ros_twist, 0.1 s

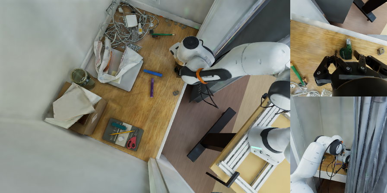R 612 -5 10, -1 0 -100, -58 82 0, 70. Camera 498 421 1102, 13 -14 -98, -73 -68 0

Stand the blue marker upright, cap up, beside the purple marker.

twist: {linear: {x: 0.005, y: 0.007, z: 0.090}, angular: {x: 0.00, y: -0.01, z: -0.14}}
gripper: {position: 0.069}
